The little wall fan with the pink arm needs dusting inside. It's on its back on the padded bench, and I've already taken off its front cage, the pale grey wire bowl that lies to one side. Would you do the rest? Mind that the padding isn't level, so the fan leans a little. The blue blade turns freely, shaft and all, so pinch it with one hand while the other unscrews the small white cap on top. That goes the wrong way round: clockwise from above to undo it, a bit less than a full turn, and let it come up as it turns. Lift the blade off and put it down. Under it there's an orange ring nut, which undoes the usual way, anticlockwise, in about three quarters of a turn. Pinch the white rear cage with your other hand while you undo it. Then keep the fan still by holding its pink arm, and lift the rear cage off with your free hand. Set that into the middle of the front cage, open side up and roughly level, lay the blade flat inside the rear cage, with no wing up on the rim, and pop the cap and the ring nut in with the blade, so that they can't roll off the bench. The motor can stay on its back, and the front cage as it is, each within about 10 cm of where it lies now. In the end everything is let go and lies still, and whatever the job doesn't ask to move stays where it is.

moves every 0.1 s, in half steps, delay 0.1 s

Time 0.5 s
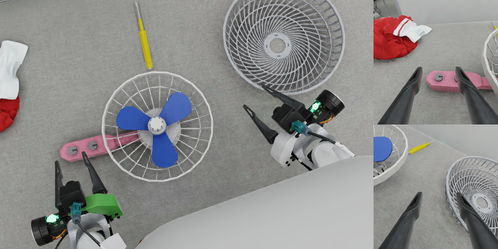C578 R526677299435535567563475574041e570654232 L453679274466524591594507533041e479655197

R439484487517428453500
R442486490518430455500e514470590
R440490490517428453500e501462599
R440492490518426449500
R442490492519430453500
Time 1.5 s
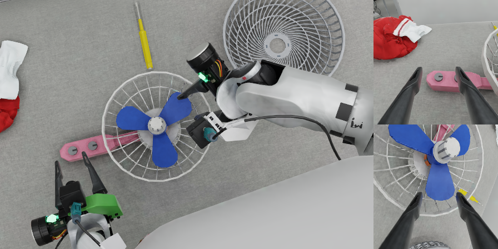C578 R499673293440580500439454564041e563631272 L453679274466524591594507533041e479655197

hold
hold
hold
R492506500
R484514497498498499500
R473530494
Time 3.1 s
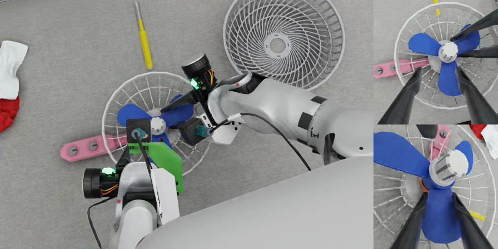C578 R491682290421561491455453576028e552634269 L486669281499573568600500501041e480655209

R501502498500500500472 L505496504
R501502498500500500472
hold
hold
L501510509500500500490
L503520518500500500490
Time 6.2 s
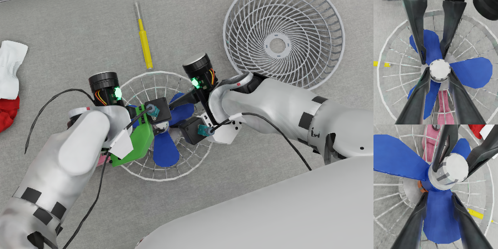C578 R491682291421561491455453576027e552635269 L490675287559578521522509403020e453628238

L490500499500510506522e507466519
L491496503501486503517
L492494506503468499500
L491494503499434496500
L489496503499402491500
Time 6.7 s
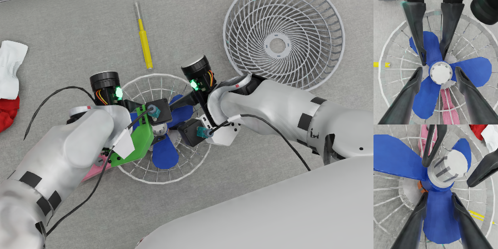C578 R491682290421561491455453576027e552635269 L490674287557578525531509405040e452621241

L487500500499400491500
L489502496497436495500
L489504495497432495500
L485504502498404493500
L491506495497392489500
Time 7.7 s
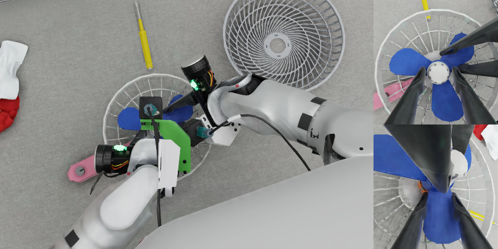C578 R491682290421561491455453576027e552635269 L489674288502574567600499498033e458643226

L494502498
L494502498
L494502498
L496502499
hold
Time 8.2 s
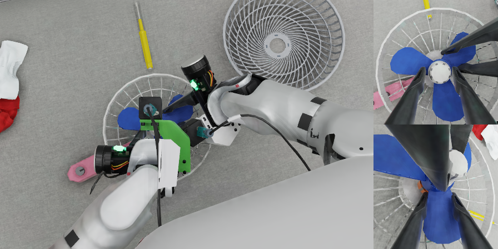C578 R491682290421561491455453576027e552635269 L488675287501575566600500499033e458643226

L498500499500500500467
L498502499500500500467
L500502500500510500480
L500502500499520502480e502510486
L498500499499538504481e494504486
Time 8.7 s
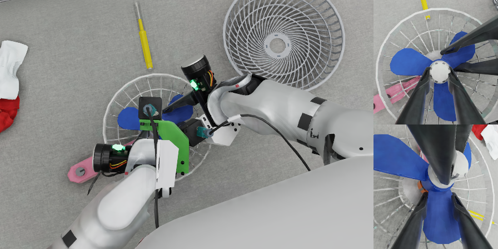C578 R491682290421561491455453576027e552635269 L488675288505575566600500493020e457642226

L501502498499552504490
L499502497500560506490
L499500497500564506490
L498500499500568508490
L498502499500570508490
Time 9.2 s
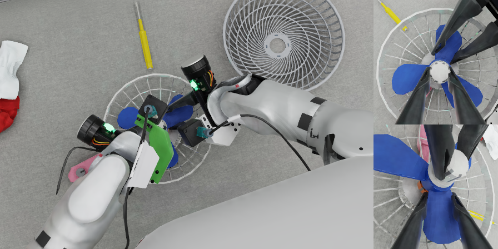C578 R491682290421561491455453576027e552635269 L489675287535575556582505443020e453639226

L496502499500566506490
L496502499500564506490
L496502499500562508490
L496502501499560510490
L496502501500544508490
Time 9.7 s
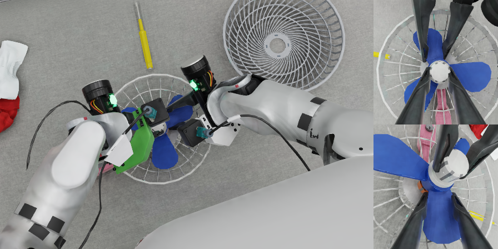C578 R491682290421561491455453576027e552635269 L490675287558577527534508406020e453632234

L494500500501534509490e514432550
L493502502500516506522
L493502502501504504522
L497498501500486500517
L500494500501474498500
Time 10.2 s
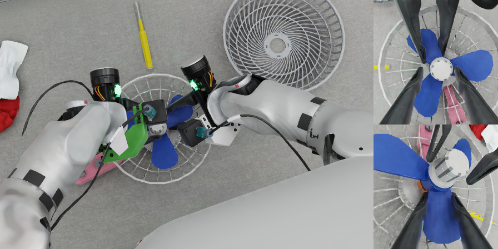C578 R491682290421561491455453576027e552635269 L489675287559579517517509402040e454621241

L500494500500438494500e465492477
L500496500499406491500e464502468
L497500497497402491500
L498502493496436492500
L500502494496434492500
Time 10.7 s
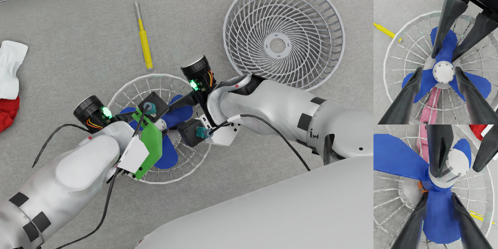C578 R491682290421561491455453576027e552635269 L488674288541576550572507431040e448623235

L498502499499408491500
L504504495500398487500
L506506494499424491492e557614446
L504512493497450489492e563596446
L502510494498474493500e539550470
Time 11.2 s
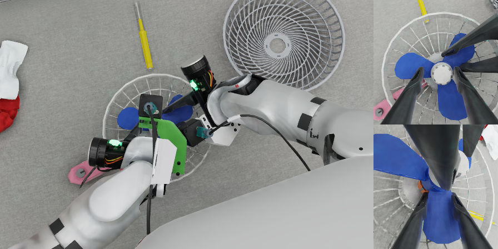C578 R491682290421561491455453576027e552635269 L488673288504574567600502492035e454638229

L504508495497492495500
hold
hold
L502500501500502500467
L502500501500502500467
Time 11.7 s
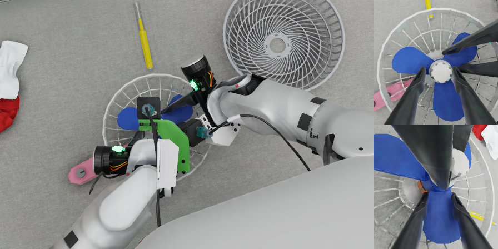C578 R491682290421561491455453576027e552635269 L488675287501575566600500499027e458643225

L500500500499510502480
L500500500499520502481e502510486
L501500498501540504481e492504485
L503502499501554504490
L500502500498562506490
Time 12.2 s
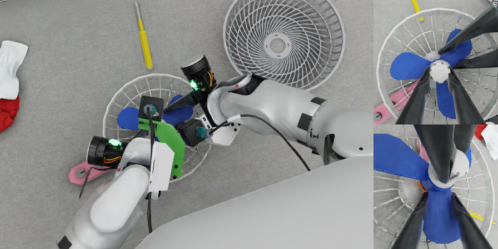C578 R491682290421561491455453576027e552635269 L488674287514575565597502477020e457643224

L499502497500564506490
L499502497500568508490
L499502497500570508490
L496502499500568508490
L496502499500564508490
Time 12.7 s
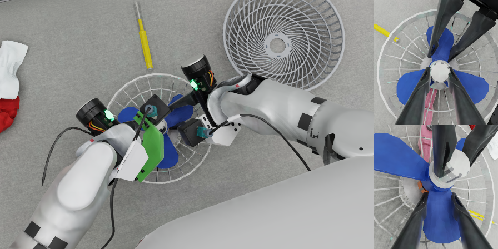C578 R491682290421561491455453576027e552635269 L489674287547576545564506423020e452636229

L496502499500562508490
L496502499500562508490
L496502501500544508490
L492502500499534510490e514430550
L492502500500516508522
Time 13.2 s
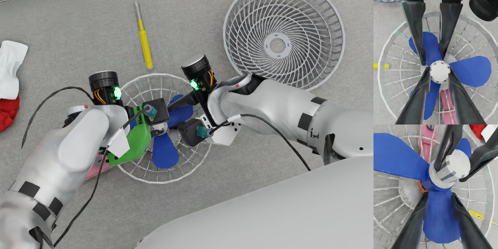C578 R491682290421561491455453576027e552635269 L490674287560578518519508402020e453625239

L493502502501504504522
L496498501502486501517
L498494499501474498500
L496494499498438493500e465492477
L498498499499408491500e464502468
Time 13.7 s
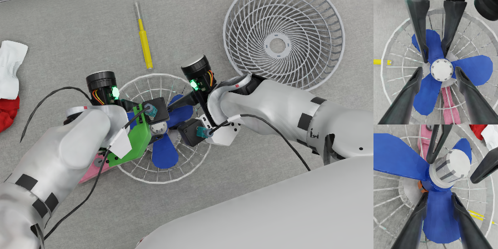C578 R491682290421561491455453576027e552635269 L489674288557578527532509406040e452621240

L495500496498404493500
L498500493498436493500
L498502493496432492500
L496502499499408491500
L503504497497398489500
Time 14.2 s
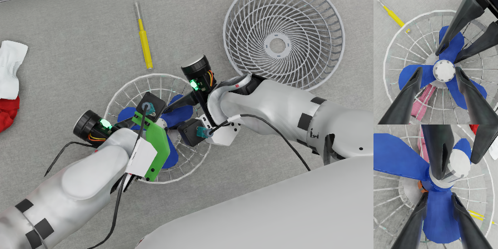C578 R491682290421561491455453576027e552635269 L488673288527575560589505454040e448626234

L506506495499426491492e557614446
L503512490497450489492e562598444
L500510494498474493500e537550468
L501506496497492497500
hold
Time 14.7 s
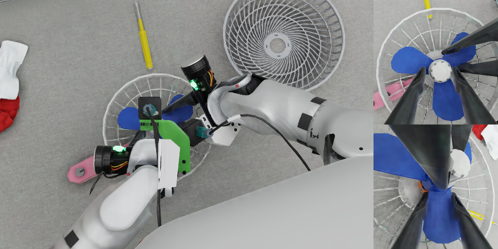C578 R491682290421561491455453576027e552635269 L488675287501575566600500499033e458643226

hold
L502500501500502500467
L502500501500502500467
L500500500502510501480
L500500500502520501480e501510484
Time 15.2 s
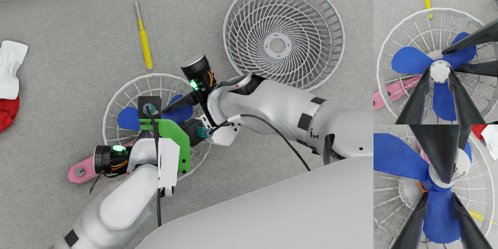C578 R491682290421561491455453576027e552635269 L488674287501575566600500498021e458643226

L501500498499540504480e493504483
L503500499499554504490
L501500498501560504490
L501500498500560506490
L499500497500562506490
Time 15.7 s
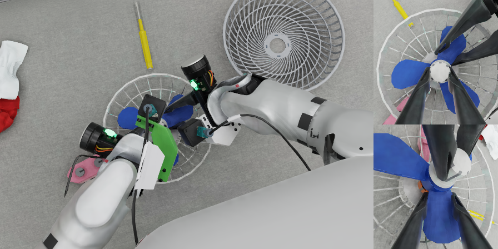C578 R491682290421561491455453576027e552635269 L489674287527575560589503455021e454641225

L499500497500564506490
L499502497500564508490
L498502499500564508490
L498502499500562508490
L498500499500558506490
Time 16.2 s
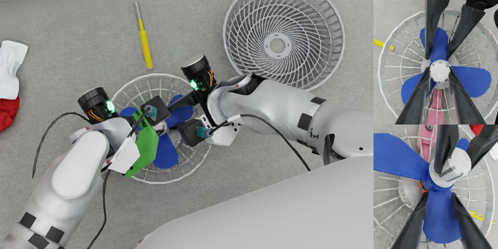C578 R491682290421561491455453576027e552635269 L489674287553577536548508413021e452634231

L496498499500548506490
L496496499500540508490
L496496501500524506490
L496496501501508504490
hold
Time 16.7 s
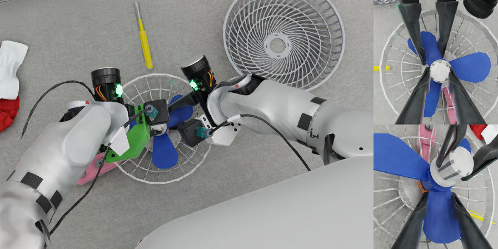C578 R491682290421561491455453576027e552635269 L490674287559579516515509402021e454622241

Le501490504
Le501490504
hold
hold
hold
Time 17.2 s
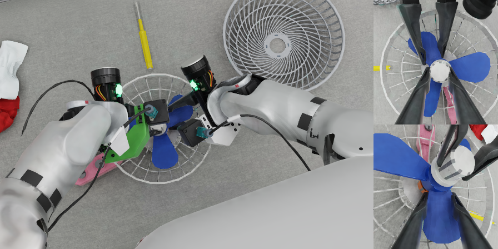C578 R491682290421561491455453576027e552635269 L489674287559579516515509402021e453620241

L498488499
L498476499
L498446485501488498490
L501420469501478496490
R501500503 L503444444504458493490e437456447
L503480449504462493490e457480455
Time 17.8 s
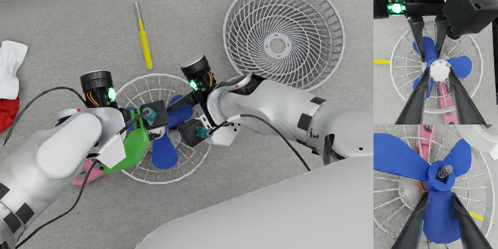C578 R491682290421561491455453576027e552635269 L490662282557578525528510405021e445614237

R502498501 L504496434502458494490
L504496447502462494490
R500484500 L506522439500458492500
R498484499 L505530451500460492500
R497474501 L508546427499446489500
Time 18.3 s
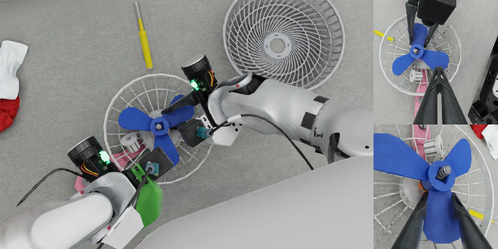C578 R491681290422562491454453576027e554634269 L490662269546574549562512423000e438614226

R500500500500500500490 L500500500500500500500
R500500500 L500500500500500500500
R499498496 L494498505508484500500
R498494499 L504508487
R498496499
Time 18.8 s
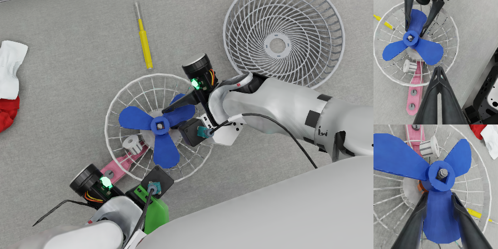C578 R492681290422562491454454576027e555634270 L490665265540572556572513432000e437617224

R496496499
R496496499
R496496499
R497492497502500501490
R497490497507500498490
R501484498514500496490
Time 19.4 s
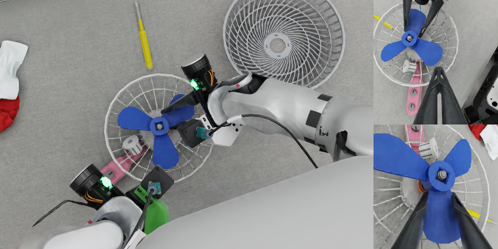C578 R491680290423563492454453575027e556634270 L490665265540572556572512432000e437617224

R499476497518500497490
R499462497513500498490
R501450496506500500490
R513438493504506501490
R523432493501514503490e550468514
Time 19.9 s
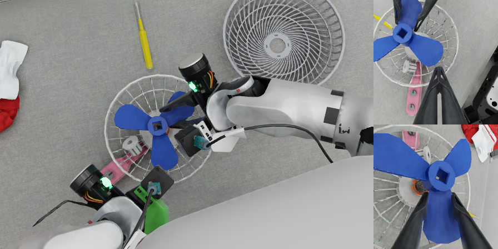C578 R492671288424565499453447571027e563631271 L490665265540572556572512432000e437617224

R566460491500536506490e586482493
R604490489500556506490
R622530486496564505490
R621552488498564508490
R610576488498560508490
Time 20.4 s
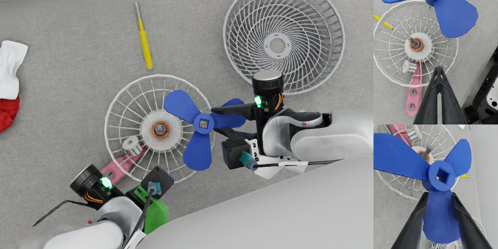C578 R513666286427560533491444582027e583629266 L490665265540572556572512432000e437617224

R597588491498558506490
R562602496497540503490
R532614499497522501490
R509584499498508499490
R501554498
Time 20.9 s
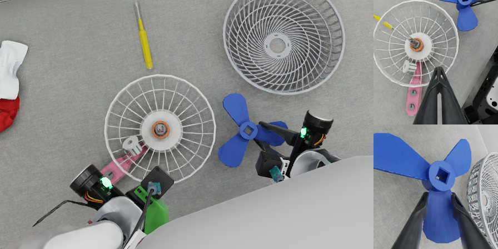C578 R530690286441557558524445580027e588637255 L490665265540572556572512432000e437617224

R498526499e488518486
R499510496e498510487
hold
hold
R500502500
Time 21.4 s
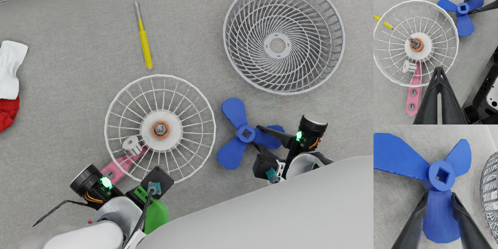C578 R530695286441557557524445580027e585641253 L490665265540572556572512432000e437617224

R500506500
R500506500
R501506498
R501504498
R498504499
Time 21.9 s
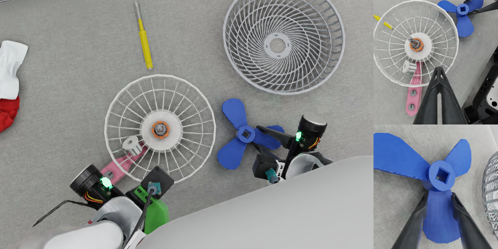C578 R530696286441557557524445580027e585642253 L490665265540572556572512432000e437617224

R498506499
R500506500
R501506498
R501506498
R499506497
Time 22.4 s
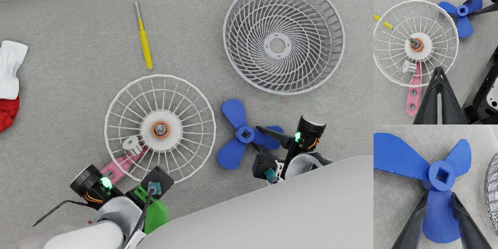C578 R530697286441557557524445580027e584642253 L490665265540572556572512432000e437617224

R499506497
R501506498
R500506500
R501504498
R499504497
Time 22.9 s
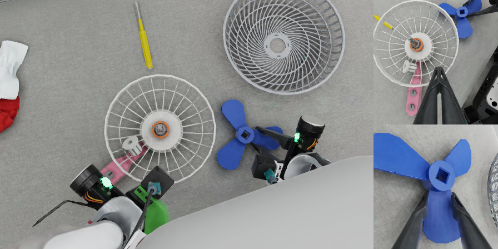C578 R530699286441557557524445580027e583643252 L490665265540572556572512432000e437617224

R501506498
R501508498
R499508497
R499506497
R501504498
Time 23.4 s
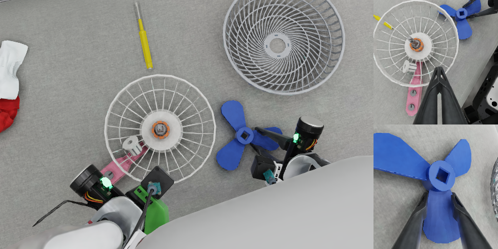C578 R530700286441557557524445580027e582644252 L490665265540572556572512432000e437617224

R501506498
R499508497
R499508497
R500500500500500500490
R500500500
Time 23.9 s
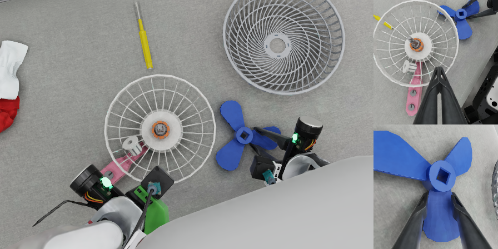C578 R529700287441556558525444579027e582644252 L490665265540572556572512432000e437617224

R500498500
hold
hold
hold
hold
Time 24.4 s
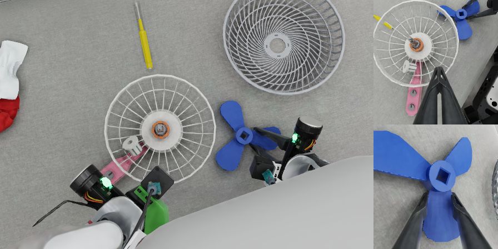C578 R529700286441557558525445580027e582644252 L490665265540572556572512432000e437617224

R502500501500500500514 L500500500500500500540
R500500500500500500512 L500500500500500500540
R503492497500500500509 L494514519496512505530
R507486492 L486526538491526510510
R510458487497502503483 L478540564486544519500
R507466490497502503483 L484530552491534514500
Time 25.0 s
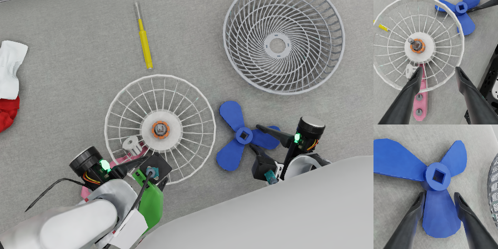C578 R530697286441556557525445580033e584642252 L488669270544577546561512421040e439617227

R509458490495506503490 L483530555491534516500
R505468491495504503500 L485528541490530513500
R488452505487510508500 L491518537495522511500
R471426514474520515500 L490520531493522508500
R445420535471524520500 L494512519496514505500
